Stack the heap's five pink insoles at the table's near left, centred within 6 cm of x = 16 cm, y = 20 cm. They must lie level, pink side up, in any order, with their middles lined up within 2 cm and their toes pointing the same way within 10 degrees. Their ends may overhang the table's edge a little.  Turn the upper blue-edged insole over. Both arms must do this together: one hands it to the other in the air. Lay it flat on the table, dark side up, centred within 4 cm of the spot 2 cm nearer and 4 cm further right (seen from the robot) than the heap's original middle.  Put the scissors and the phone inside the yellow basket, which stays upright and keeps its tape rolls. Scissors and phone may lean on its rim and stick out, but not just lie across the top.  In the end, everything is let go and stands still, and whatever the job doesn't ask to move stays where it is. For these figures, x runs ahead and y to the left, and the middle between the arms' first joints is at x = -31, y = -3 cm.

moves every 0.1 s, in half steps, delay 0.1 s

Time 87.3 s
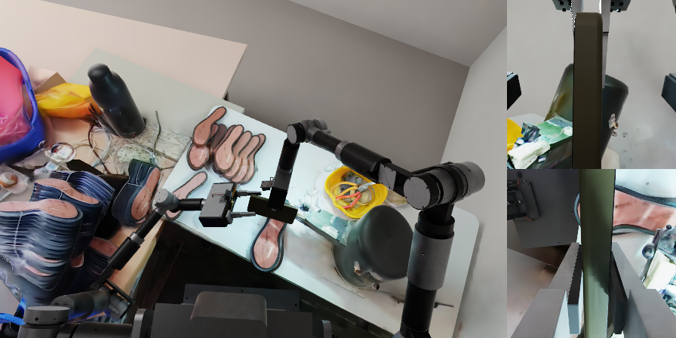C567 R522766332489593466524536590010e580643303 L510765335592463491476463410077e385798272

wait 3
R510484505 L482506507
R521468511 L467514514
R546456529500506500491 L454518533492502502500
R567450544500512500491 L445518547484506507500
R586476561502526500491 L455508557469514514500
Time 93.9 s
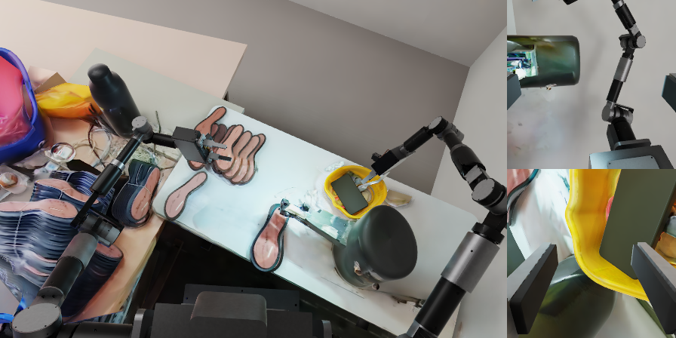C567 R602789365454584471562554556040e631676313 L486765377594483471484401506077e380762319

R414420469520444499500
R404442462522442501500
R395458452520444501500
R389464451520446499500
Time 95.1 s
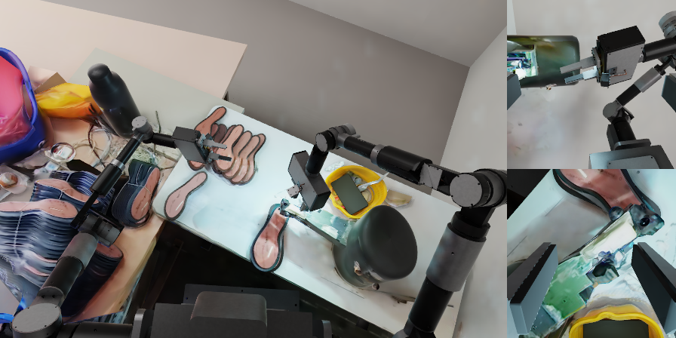C567 R537772333493598481453513587040e594642303 L486765377594483471484401506077e380762319

R425564426520442499500
R435578422520442499500e420516507
R446574431516448499500e424522507
R450570435514454499500
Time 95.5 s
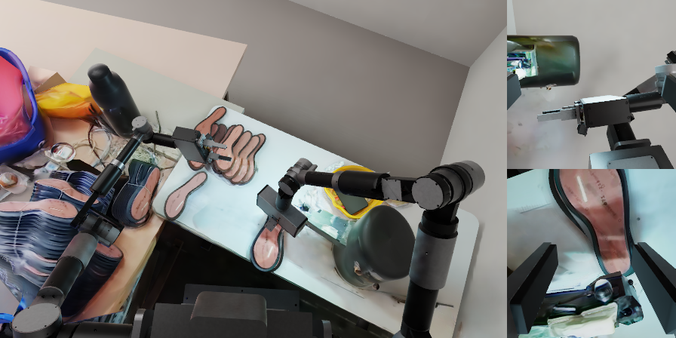C567 R523787318499600494421503561040e578643303 L486765377594483471484401506077e380762319

R465552452512466499500
R478532469506478500500
R489516485504490498500e486514507
R498504494e504510508
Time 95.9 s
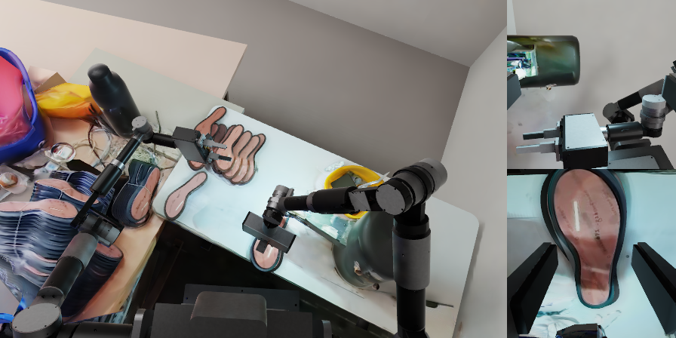C567 R518796311501600501411501545040e567646302 L486765377594483471484401506077e380762320

hold
hold
hold
hold
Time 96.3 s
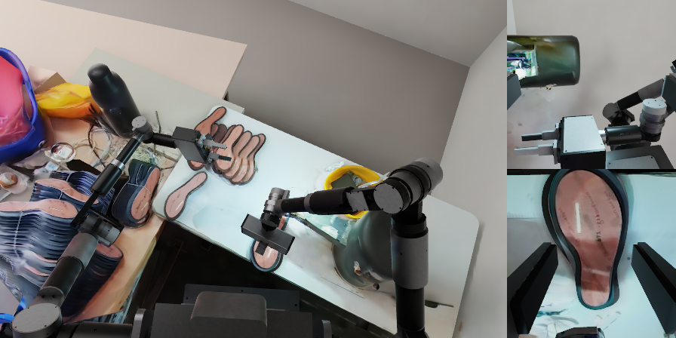C567 R517796310501600501411501545040e567647303 L486765377594483471484401506077e380762320

hold
R503516510500500500524
R507532518500502500524
R512558529500504496505
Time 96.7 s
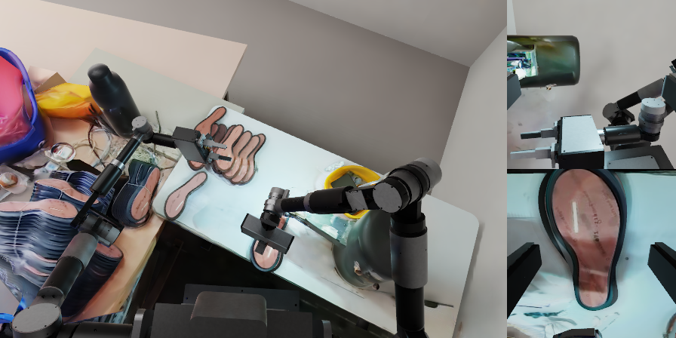C567 R517798312500600501411500546064e566651305 L486765377594483471484401506077e380762320

R514576541502504494500e489570543
R517594547502504496500e491586549
R517604549502504496500
R519594543
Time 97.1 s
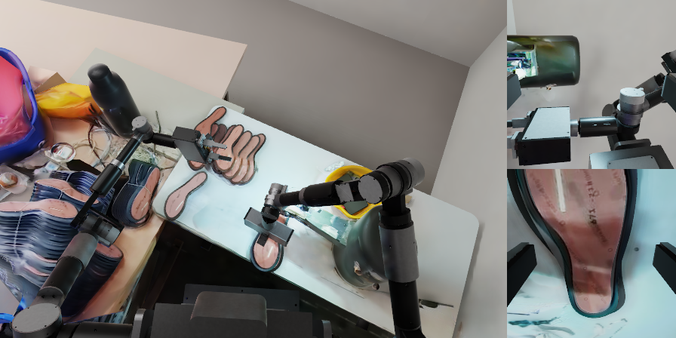C567 R521817323504600503413502549064e564664313 L486765377594483471484401506077e380762320

R516580533
R513558519
R508538508
R506528504e507530512
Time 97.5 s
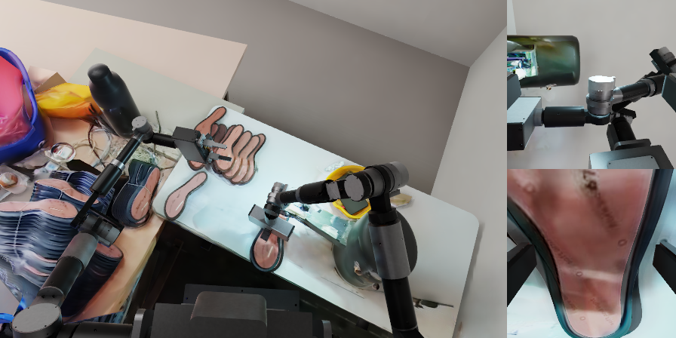C567 R523830328504600503413502549064e562676317 L486765377594483471484401506077e380762320

R502522500e504524508
R498512498
hold
hold
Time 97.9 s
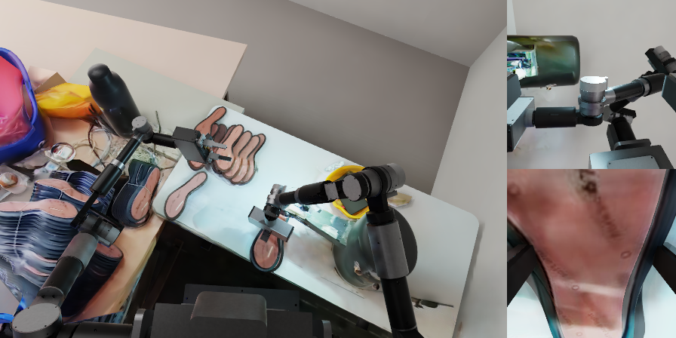C567 R523833328505600503413503548064e562679318 L486765377594483471484401506077e380762320

hold
R502502500
R504504498
R504504498
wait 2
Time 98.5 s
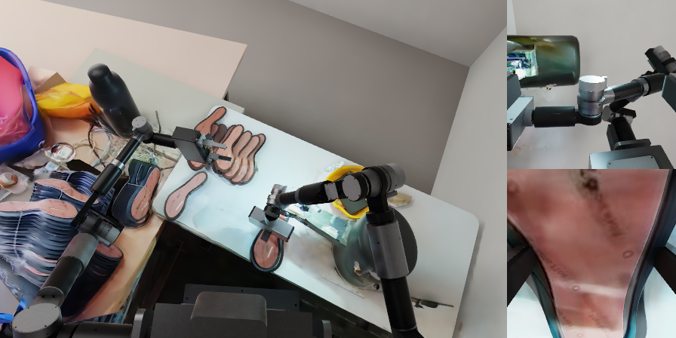C567 R524833328505600503413503549064e562679318 L486765377594483471484401506077e380762320

hold
R500500500500502500476
R500500500500502500476
R500500500500500500490
R500500500500500500490
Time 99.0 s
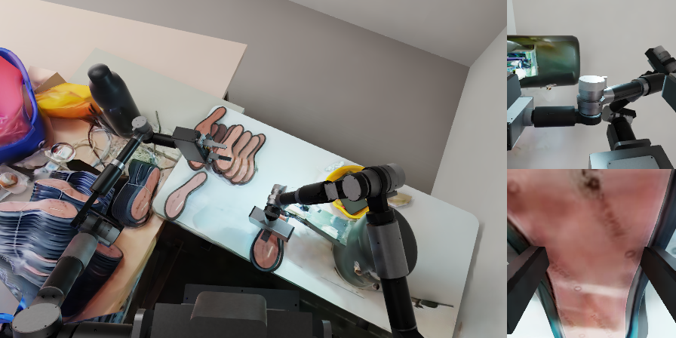C567 R524833328505600503413503549050e562679318 L486765377594483471484401506077e380762320

R500500500500500500490
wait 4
R496480500
R494460498
R470442504
R448434509
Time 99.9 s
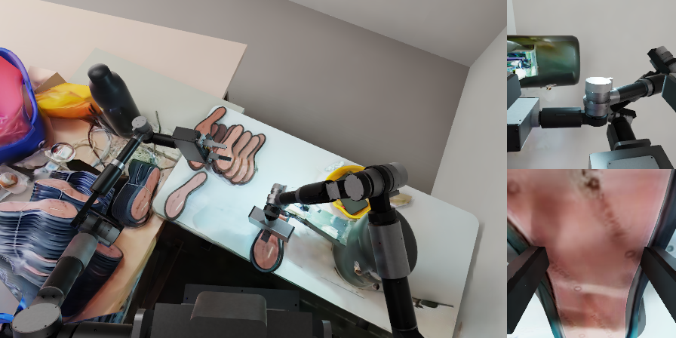C567 R522827327506600502413504549050e562676317 L486765377594483471484401506077e380762320

R417442521
R394450530
R414434543513498523490
R439412552525498547490e580436499
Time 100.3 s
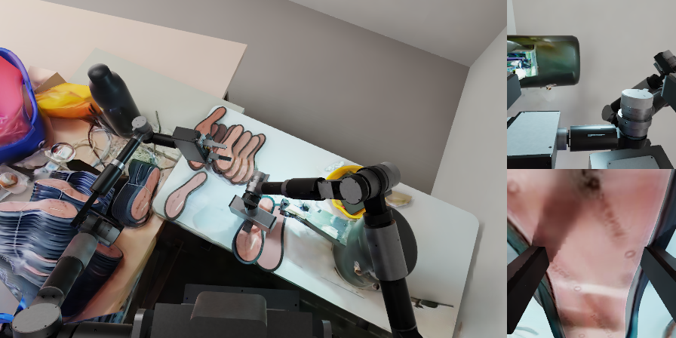C567 R502814333497600506412494548050e564669315 L486765377594483471484401506077e380762320

R470392562527498552490e614426497
R486388563525498551490
R496392560525500551490
R503404552525498553490
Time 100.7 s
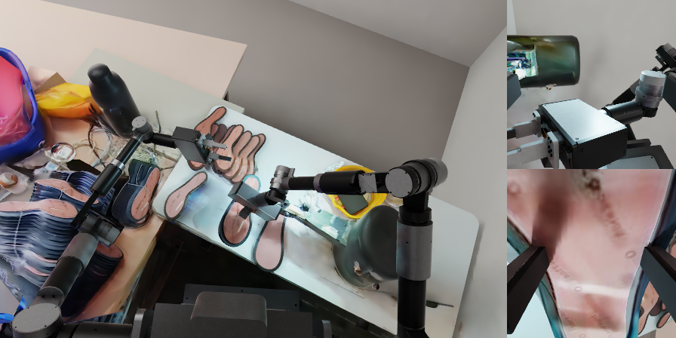C567 R496791346459587525423452541050e580657312 L486765377594483471484401506077e380762320

R511420543527498552490
R510430537527500554490
R520438533527500550490
R522440535527500550490
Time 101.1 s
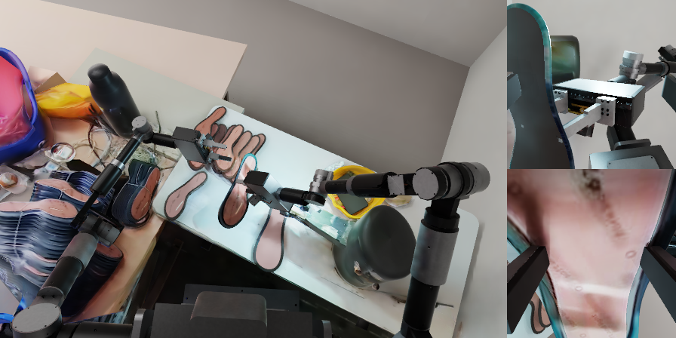C567 R497773354427556539450417525050e591653311 L486765377594483471484401506077e380762320

R520444531523498549490e603578540
R522450529521498545490e600588536
R515462523516500535490
R511480515507502522490
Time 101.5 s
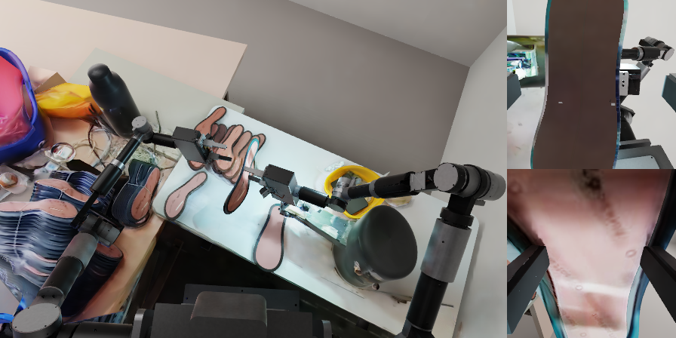C567 R501762361413522545480403510050e605665317 L486765377594483471484401506077e380762320

R504490506503500510490
hold
hold
hold
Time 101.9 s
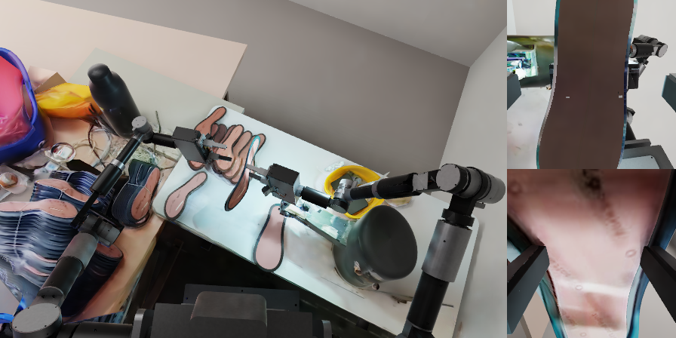C567 R501761361412518545484402508050e609669318 L486765377594483471484401506077e380762319

L514496493
L525494488
L541490482500502498500
L555488477500504498500
L547490481
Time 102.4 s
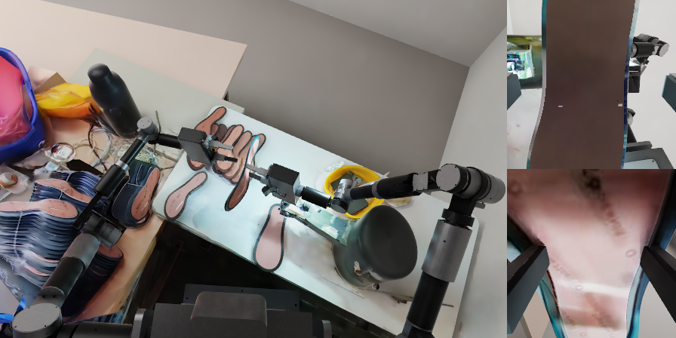C567 R502761361412518545484402508050e609669318 L494762374594482470483402506077e382763319

L535492486
L531494488
L529494488
L525494488
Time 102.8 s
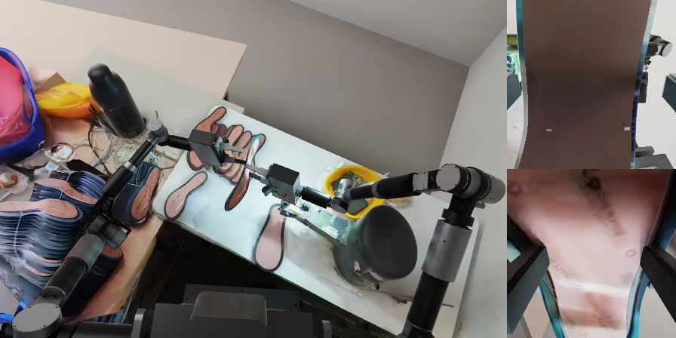C567 R502761361412518545484402508050e609669318 L501761372594482470483402506077e386764319

L521496491e518508495
L514498495e516508497
L506500498
hold
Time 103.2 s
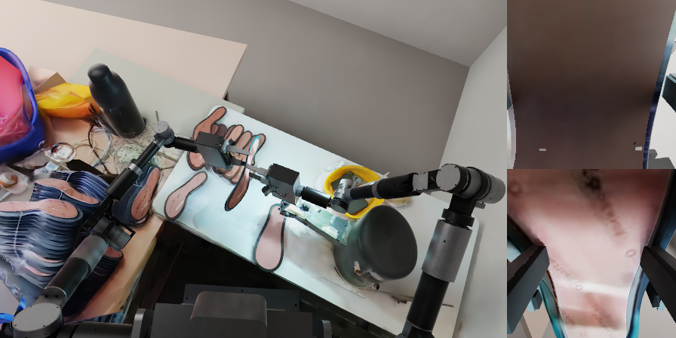C567 R502761361412518545484402508050e609669318 L505761370593482469483402506077e388765319

hold
L500500500500500500464
L498500500500500500464
L500500500500500500489
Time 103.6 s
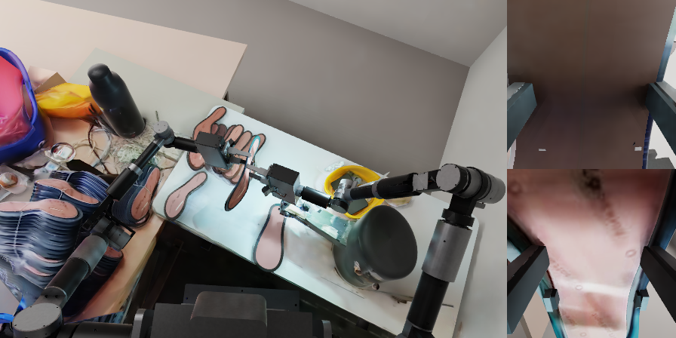C567 R501761361412518545484402508050e609669318 L505761370593482469483402506050e388765319

L500500500500500500492
L500500500500502500492
L500500500500500500492
hold
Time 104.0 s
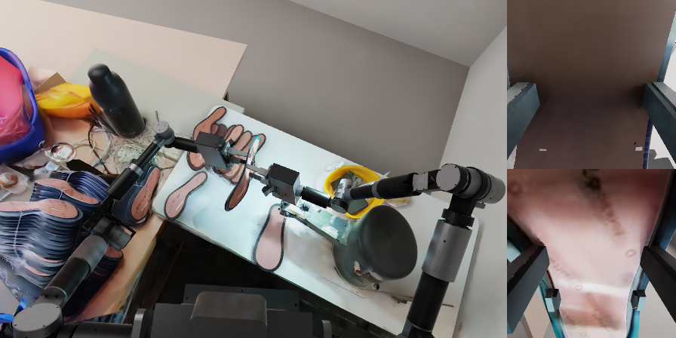C567 R502761361412518545484402508050e609669318 L505761370593482469483402506050e388765319

hold
hold
hold
R500502500500500500529
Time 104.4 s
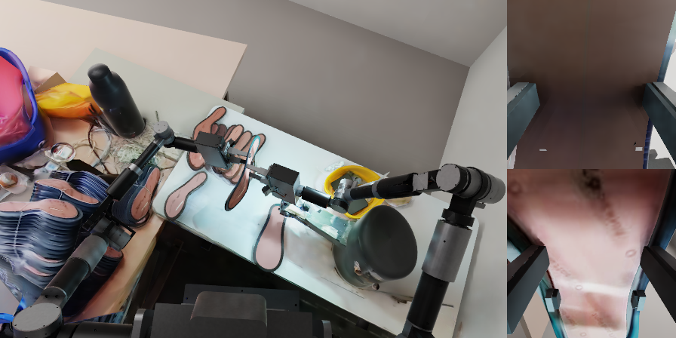C567 R502761361412518545484402508050e609669318 L505761370593482469483402506050e388766318

R500500500500500500529
R500500500500500500509
hold
hold
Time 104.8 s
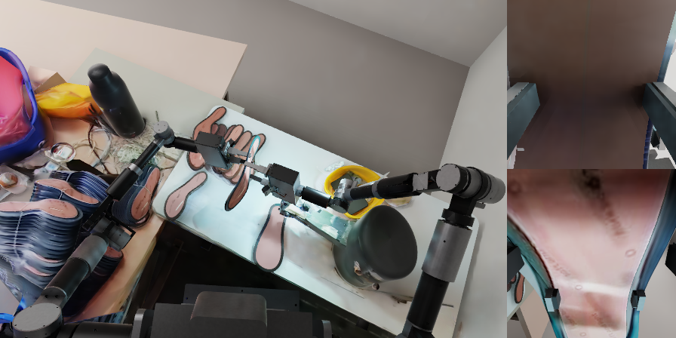C567 R502761361412518545484402508078e609667317 L505761370593482469483402506050e388766318

hold
R510496499496500492500
R520492499493500484500
R540480502488500473500
R558478503482500463500
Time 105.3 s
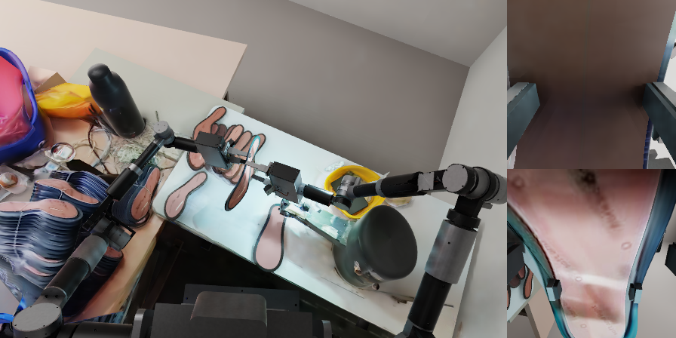C567 R506761361415532543472405516078e611659312 L505761370593482469483402506050e388766318

R587468515488500471500
R610458524493500478500e574438431
R606462526493502484500e558452438 L498510498505502510490
R596464526495502486500 L496520498509502517490
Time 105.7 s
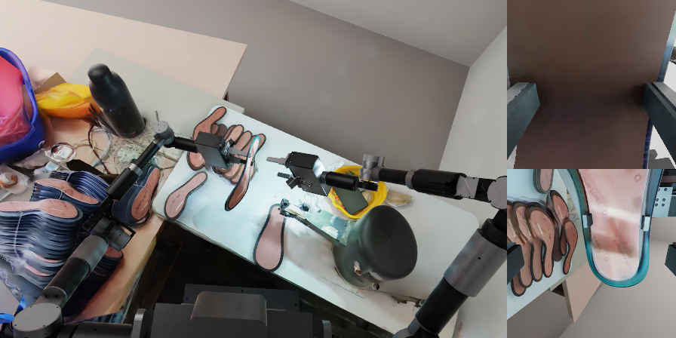C567 R527754364423550539456414524078e616642299 L505762369594485468486401506050e387764319

R567478518497500488500 L492538496514502531490
R545484513500500492500 L490552493521504545490
R520492505 L487558491525504553490
R506498502 L489562489525504557490
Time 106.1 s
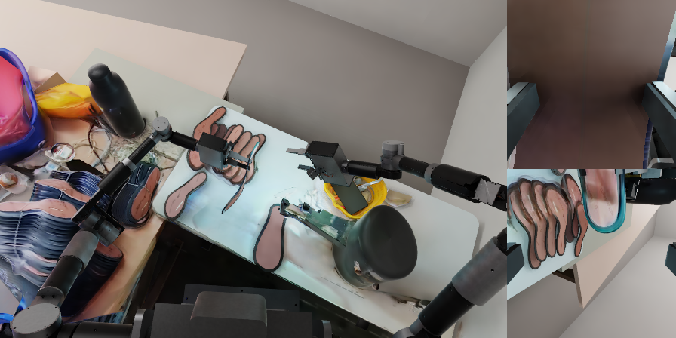C567 R537751367426556538451417526078e617636293 L504772368593518467517402492050e381757323

L491566486525506557490
L493570486525506557490e507460522
L497574486527504556490e525476517
L505572482527504554490
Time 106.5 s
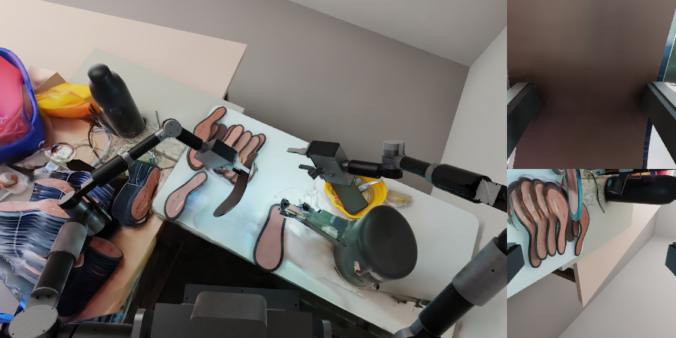C567 R537750367426556538451417526078e616635293 L501789366573562473557422474050e380746329

L507576478525506555490
Re510504499 L507576484525506557490e579492513
Re510504499 L509576479525506557490e600516502
L519574475525506555490
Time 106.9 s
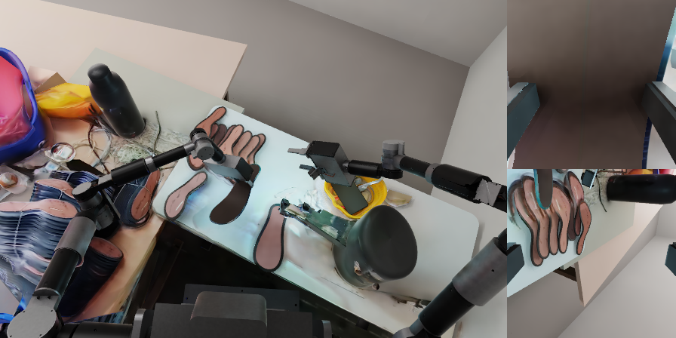C567 R538751367427556538450417525078e617635293 L502805363539591487582459459050e395743331

L513574477525506557490
L515570477523504555490e643566445
L519580479514502533490e605566444
L523590477503502512490
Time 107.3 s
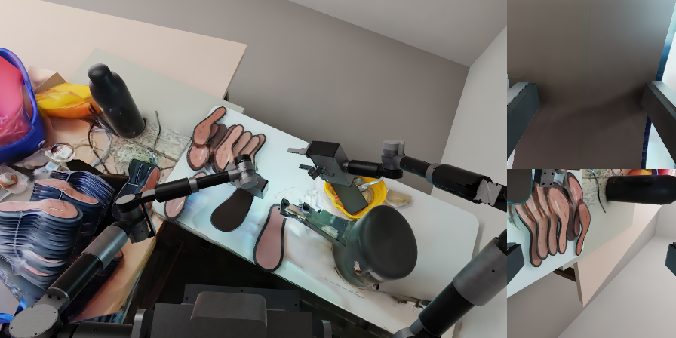C567 R538751367427556538450417525078e617635293 L505822359503600502588499453050e418752325

L507574488500502506490
L506548496e524542465
L502536498e520544463
L504530492
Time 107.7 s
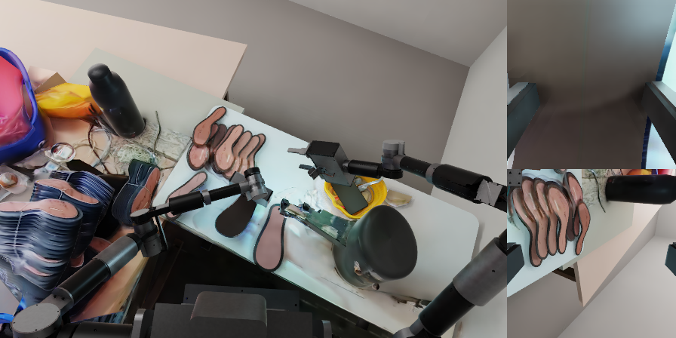C567 R538751367427556538450417526078e617635293 L505835359499600503588502452050e425760319

L502516494
Le504510492
Le504508492
hold
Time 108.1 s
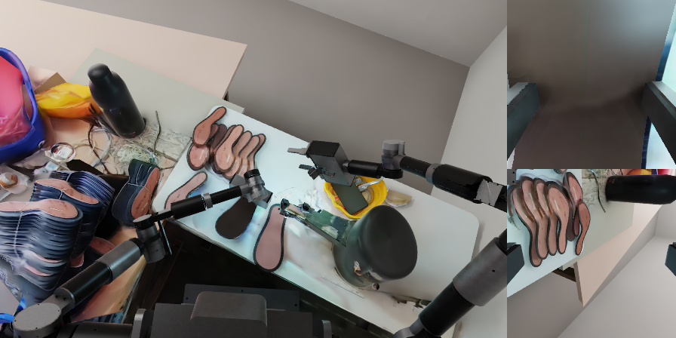C567 R538751367427556538450417526078e617635293 L505837359499600503588502453050e426763316

hold
hold
L500500500500500500523
L500500500500500500523
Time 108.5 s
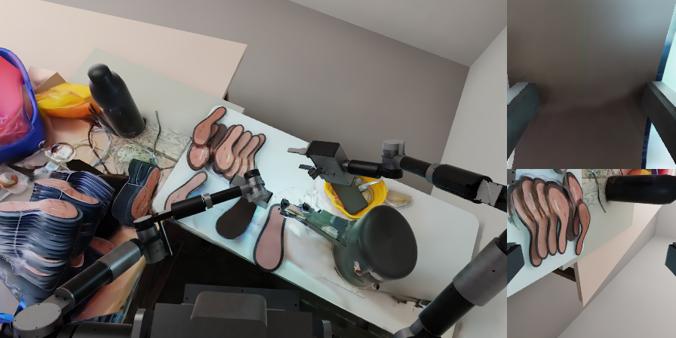C567 R538751367427556538450417526078e617635293 L505837358499600503588502453065e426763316

L500500500500500500507
hold
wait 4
L500480500
L498462500
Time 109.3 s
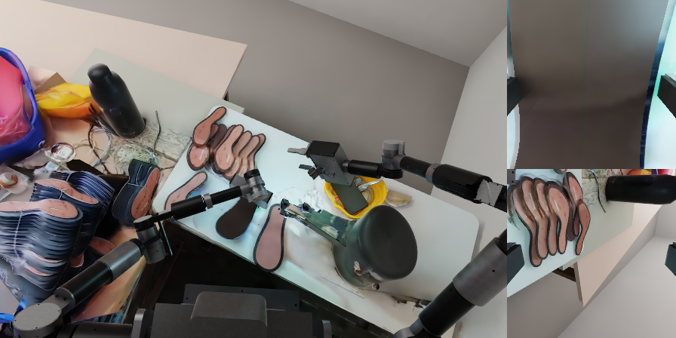C567 R538751367427556538450417526078e617635293 L505836358499600503588502452072e426763316

L490434505e502506494
L484412505e502506494
L466402506502494496500
L443400511504490496500
